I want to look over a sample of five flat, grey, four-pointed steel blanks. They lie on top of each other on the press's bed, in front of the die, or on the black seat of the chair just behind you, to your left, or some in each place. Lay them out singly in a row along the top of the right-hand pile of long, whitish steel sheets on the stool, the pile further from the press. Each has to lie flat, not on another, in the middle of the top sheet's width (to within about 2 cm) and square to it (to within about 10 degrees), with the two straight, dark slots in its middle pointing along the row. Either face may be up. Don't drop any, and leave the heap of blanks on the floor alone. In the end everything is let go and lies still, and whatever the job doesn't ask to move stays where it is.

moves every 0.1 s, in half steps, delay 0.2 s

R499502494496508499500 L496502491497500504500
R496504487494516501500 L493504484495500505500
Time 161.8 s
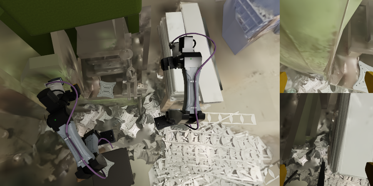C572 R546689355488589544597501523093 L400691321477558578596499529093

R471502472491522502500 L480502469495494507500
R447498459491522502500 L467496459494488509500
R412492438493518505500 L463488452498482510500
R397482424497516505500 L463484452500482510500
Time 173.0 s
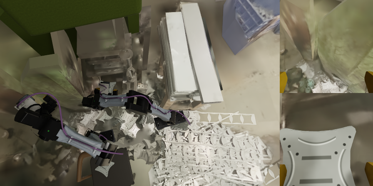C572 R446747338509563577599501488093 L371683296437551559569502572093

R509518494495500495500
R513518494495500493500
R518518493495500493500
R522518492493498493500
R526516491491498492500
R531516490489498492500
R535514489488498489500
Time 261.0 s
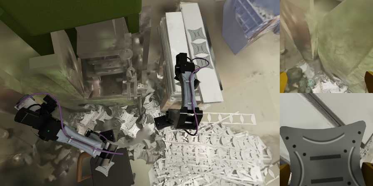C572 R576718337548588506568467434083 L371684296437551559569502572093

R638490585571572481490
R639498570565564482490
R636506556558560483490
R612524530539548489490
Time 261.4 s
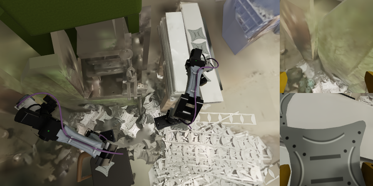C572 R598723349555583507531488406083 L371684296437551559569502572093

R589542514523538496490
R557546501508524502490
R534548494499516504490
R515530495499510504490
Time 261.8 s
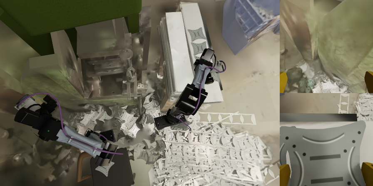C572 R614728354561579508509503400083 L371684296437551559569502572093

R505512493500508502490
R504500491502506500490
R502498488500506500490
R502498488500506502490
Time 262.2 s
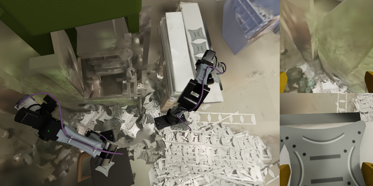C572 R618734355560580505505503400083 L371684296437551559569502572093

R501500486500506502490
R500500488500506502490
R498500489
R496500491
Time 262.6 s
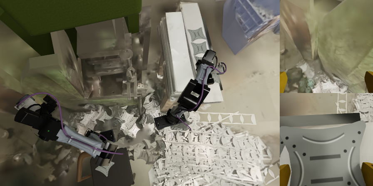C572 R618734355560580505503504400083 L371684296437551559569502572093

R496500491
R498500491
R497498493
R499498496
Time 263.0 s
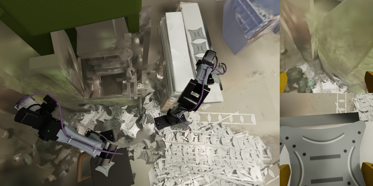C572 R618735355560580504502504400083 L371684296437551559569502572093

hold
R500496500
R500496502
R500496502
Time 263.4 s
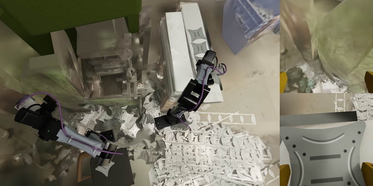C572 R618735354559581503501503400083 L371684296437551559569502572093

R500496502
R500496502
R500496502
R500496500
R502496500
R500508500498500502490
R500518500493500503490
R500524500491500504490
R500532500491500504490
R502530500491500504490
R502528500491500504490
R502524500493500503514
R502520500493500503511
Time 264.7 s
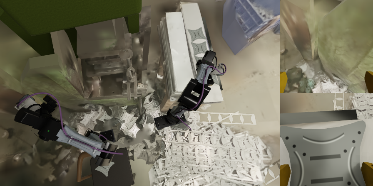C572 R618736354558581502501501400083 L371684296437551559569502572093

R502504500498500500509
R502488502503500496500
R502468500507500493500
R502452500514500491500
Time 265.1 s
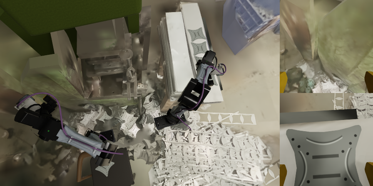C572 R618736354558581501501501400093 L371684296437551559569502572093

R502438498516500489500
R502436498517500487500
R465438479498486491500
R431440460477474493500
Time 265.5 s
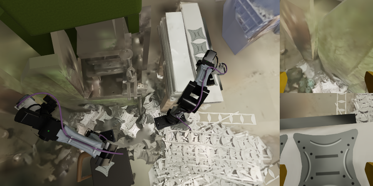C572 R618731354561579506501506400093 L371684296437551559569502572093

R389450452460454494500
R367466449448442496500
R365490443440434496500
R371504440435432497500
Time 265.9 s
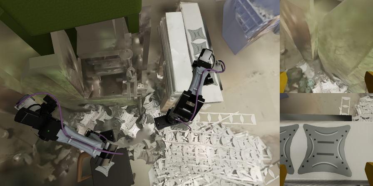C572 R607721351562577512516502401093 L371684296437551559569502572093

R380508435438430496500
R386506437442428497500
R392506436448426496500
R395506434450424496500
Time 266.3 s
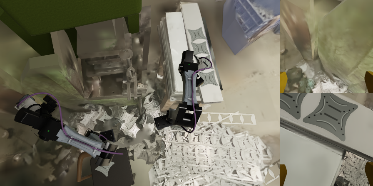C572 R587719347558580515547482414093 L371684296437551559569502572093

R399508433454422497500
R401510435457420500500
R403514434459420502500
R403516432461418502500
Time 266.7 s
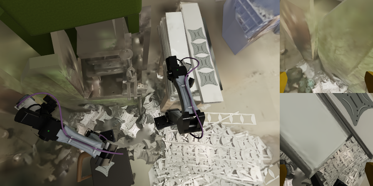C572 R566718340551583523579466450093 L371684296437551559569502572093

R406516430465418503500
R410516429467418504500
R416514428469418502500
R419514427471416502500
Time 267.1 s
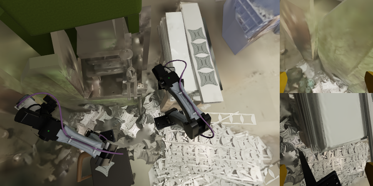C572 R549719333537587532593463493093 L371684296437551559569502572093

R421516423471416500500
R424516422473416501500
R427520418476416499500
R429522415476416497500
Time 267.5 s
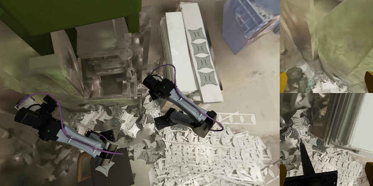C572 R534719324519591537586466538093 L371684296437551559569502572093

R432526409478414498500
R432528409478416496500
R432538403480416496500
R424544399482416496500
